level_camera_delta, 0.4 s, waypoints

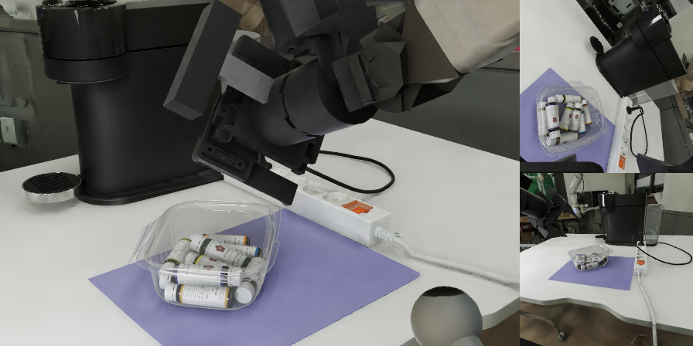R 13 218 612, -46 43 78, 32 -73 60, 74. Camera 421, 0 37 93, 100 0 0

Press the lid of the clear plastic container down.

done
